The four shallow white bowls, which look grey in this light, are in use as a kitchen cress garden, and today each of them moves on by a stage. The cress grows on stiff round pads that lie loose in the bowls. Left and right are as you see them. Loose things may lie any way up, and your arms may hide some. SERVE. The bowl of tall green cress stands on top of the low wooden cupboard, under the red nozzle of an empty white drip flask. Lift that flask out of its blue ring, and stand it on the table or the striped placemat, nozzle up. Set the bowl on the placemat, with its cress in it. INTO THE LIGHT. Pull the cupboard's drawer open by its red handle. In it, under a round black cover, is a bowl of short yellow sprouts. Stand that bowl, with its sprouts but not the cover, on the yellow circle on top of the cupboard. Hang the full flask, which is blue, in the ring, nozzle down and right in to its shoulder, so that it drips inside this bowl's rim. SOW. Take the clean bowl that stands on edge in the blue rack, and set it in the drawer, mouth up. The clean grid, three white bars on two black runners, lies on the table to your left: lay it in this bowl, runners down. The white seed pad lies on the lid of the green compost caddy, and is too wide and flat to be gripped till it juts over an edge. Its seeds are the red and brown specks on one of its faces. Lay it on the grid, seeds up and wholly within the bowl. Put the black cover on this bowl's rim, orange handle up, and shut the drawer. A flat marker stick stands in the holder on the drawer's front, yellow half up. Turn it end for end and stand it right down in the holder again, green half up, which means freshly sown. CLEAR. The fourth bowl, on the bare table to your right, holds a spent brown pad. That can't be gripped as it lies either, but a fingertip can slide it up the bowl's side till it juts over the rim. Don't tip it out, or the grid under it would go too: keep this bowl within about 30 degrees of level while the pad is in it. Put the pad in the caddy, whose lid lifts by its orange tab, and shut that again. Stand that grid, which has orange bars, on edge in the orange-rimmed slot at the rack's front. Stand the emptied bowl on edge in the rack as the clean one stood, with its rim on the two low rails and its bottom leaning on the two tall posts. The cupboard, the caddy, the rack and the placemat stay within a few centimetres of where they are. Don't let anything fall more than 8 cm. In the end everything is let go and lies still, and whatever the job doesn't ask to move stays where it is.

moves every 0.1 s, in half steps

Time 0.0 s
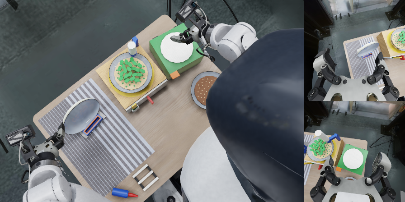C578 R524717368440560553565498576121e614710282 L410711270463559571589502545121e497706194

R472504487497488497460
R444508476497476495460
R455504482498480496460
R455504482498480496476
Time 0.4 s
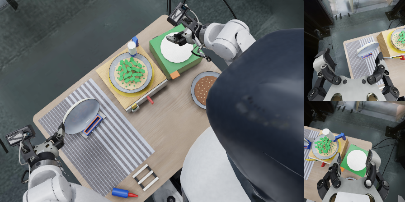C578 R516719364435562544555498583075e611710287 L410711270463559571589502545121e497706194

R443508475497474495488
R455506482498480496500
R455506485500480494500
R443508478497474492500
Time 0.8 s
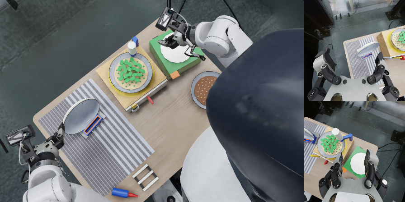C578 R506721360432566532541499591067e606710293 L410711270463559571589502545121e497706194

R455504482497482495500
R459502486498484496500
R454506480498480496500e482490537
R452504480497480497500e480490538
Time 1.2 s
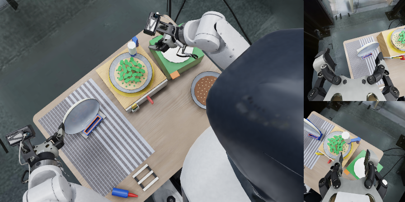C578 R497722355430568521529500596067e601709299 L410711270463559571589502545121e497706194

R475502492500488497500
R481504494500490497500
R478504492500490497500
R478504492498490496500
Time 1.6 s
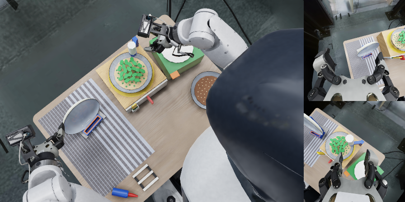C578 R493723354430570516521500598067e599707303 L410711270463559571589502545121e497706194

R481502492498492499500e495492525
R482500493498494499500e499492523
R488504495500494497500
R487502497500494497500
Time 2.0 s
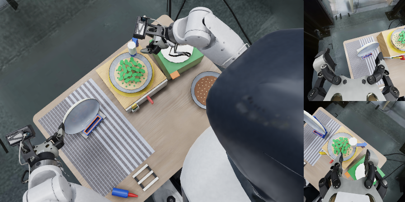C578 R489723352430570512517501598067e597706306 L410711270463559571589502545121e497706194

R488504495500494497500
R488502495
R493500496e504494514
Re507494514
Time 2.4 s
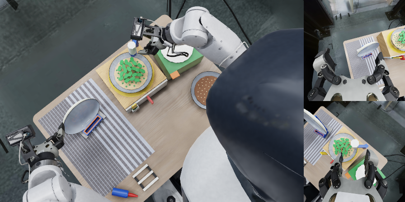C578 R487723351430571510515501599067e596705308 L410711270463559571589502545121e497706194

hold
hold
hold
hold
R485516503
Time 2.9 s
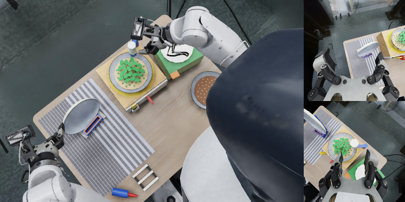C578 R488723351430571510515501599067e597705309 L410711270463559571589502545121e497706194

R471530504
R469534500
R474524499
R480518499
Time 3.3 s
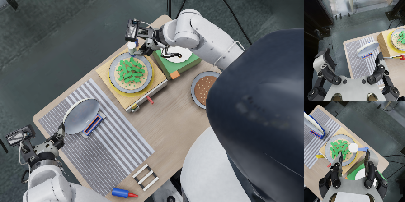C578 R482729353431571510515501599067e593705309 L410711270463559571589502545121e497706194

R482514500
R483512499
R486510498
R487510497
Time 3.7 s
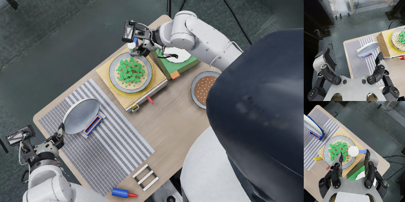C578 R480732353431571510515501599067e591704309 L410711270463559571589502545121e497706194

R488510498
R488508498
R490506499
R493502496502498501460
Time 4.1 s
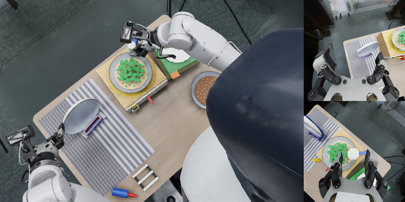C578 R478733353431571510515501599067e590704309 L410711270463559571589502545121e497706194

R497500497502498501460
R498500496500498500460
R500500497500500500465
R500500497500500500469
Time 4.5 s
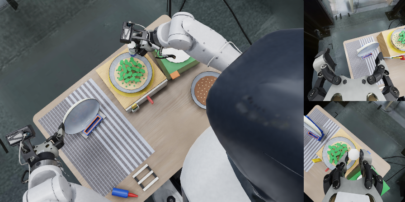C578 R478733353430571510515500599032e590704309 L410711270463559571589502545121e497706194

R500500497500500500469
R500500497500500500469
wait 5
R498470499 L519504506505500491460
R498440499 L536508510510498482460
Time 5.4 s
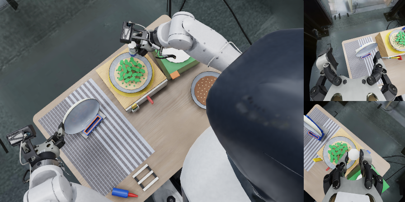C578 R478731353431572510515500599033e590704309 L412712271465559573589497545100e498706194

R496418499 L545510512512498476460
R494442500 L529506506507500485479e507498477
R497462500495502506490 L538508508511498481491e512498471
R502474494489504507490 L558512512516498472500
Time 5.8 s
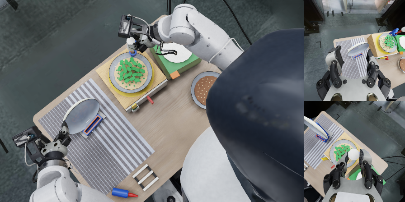C578 R478721352430570509515503599032e588703310 L420713273473557577587480545070e502706192

R506478487484508510490 L574516518519500466500
R508490478478508513490e520510488 L572516517519498466500
R512500471473510516490e530514481 L569516517519498466500e538496474
R518508473471514515490 L569516517520498464500e534494466
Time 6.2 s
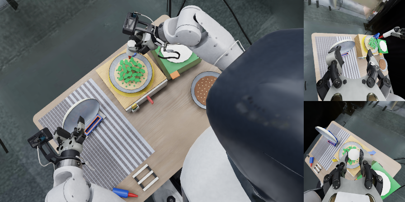C578 R479719347423564502520522596032e591705307 L435715278485550585578452541070e511706191

R517512470469514515490 L572518514516500466500
R514510468469512518490 L572516517517498465500
R514508468468514520490 L571514518520498464500
R514508468467514517490 L571516518520498464500e546490484
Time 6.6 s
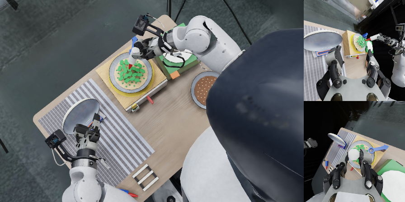C578 R482720340416554496525545586032e596709297 L449717281496540591563430534070e520705190

R513508466467514517490 L569518517518498463500e542488475
R513508466469514518490 L574522515517500465500
R516510466466514518490 L572518517517498465500
R516510466466514518490 L572518517518498463500
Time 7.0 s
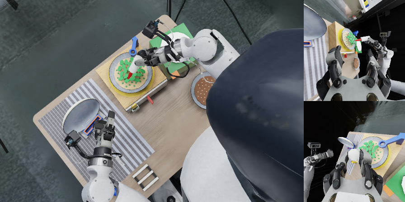C578 R484721333409541493525566571032e599711285 L463720285503528596543413524070e529702187

R514510468467514517490 L569516517519498466500e537484479
R513510466467512517490 L567518517519498466500e527484471
R514510468467514517490 L565520513513500469500
R514510468469514518490 L558516512513498472500
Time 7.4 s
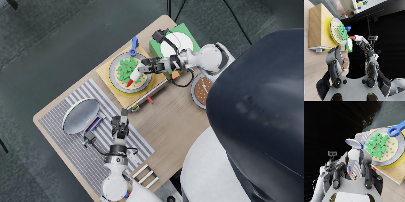C578 R487723327404528494521583551032e602711273 L475722288507514599522403513070e535699185

R514508465469514518490 L549510513514498475500e516488482
R514510468467514517490 L543512511512500476500e503492471
R514510468466512518490 L542514507508502481500
R514510468466512518490 L536510507506500484500
